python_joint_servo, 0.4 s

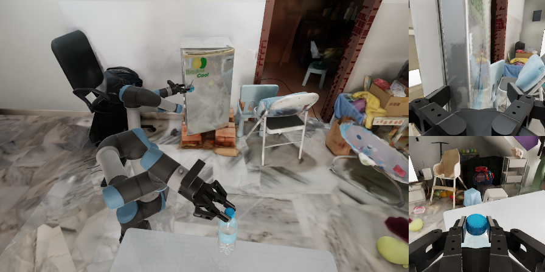R joints -234 -102 87 -142 -62 -11, 511 -533 1008, 86 -39 -34, -41 -91 0, 28. L joints -109 -79 117 -218 -124 0, 198 816 751, 80 61 -1, 61 -80 1, 85. Camera 468 -908 1589, -5 78 -62, 100 7 0
right.servo_j([-4.087, -1.783, 1.517, -2.482, -1.085, -0.192])
right.gripper.move(0.028)
left.servo_j([-1.900, -1.372, 2.039, -3.799, -2.162, 0.000])
left.gripper.move(0.085)

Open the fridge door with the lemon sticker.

right.servo_j([-4.028, -1.924, 1.625, -2.409, -0.940, -0.268])
right.gripper.move(0.000)
left.servo_j([-2.304, -1.651, 2.333, -3.826, -1.672, -0.002])
